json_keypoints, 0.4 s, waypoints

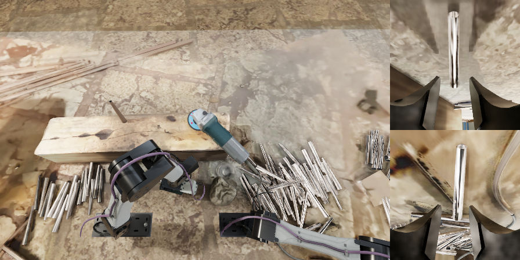R -102 -652 -126, 6 9 -99, -76 65 1, 39. L 179 103 -115, 4 17 -99, -97 24 0, 41. Camera 11 -44 808, 42 1 -91, 0 -100 -1
{"right": {"points": [-109.2, -662.2, -6.2, -79.6, -670.8, -125.8, -124.3, -632.6, -125.2]}, "left": {"points": [174.9, 83.0, 3.4, 149.8, 110.4, -114.8, 209.1, 95.7, -115.0]}}

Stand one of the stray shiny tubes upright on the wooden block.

{"right": {"points": [-103.4, -647.5, -27.9, -74.3, -658.3, -147.4, -118.8, -620.4, -147.4]}, "left": {"points": [181.9, 88.3, -17.4, 156.9, 115.4, -135.6, 216.2, 100.9, -135.7]}}
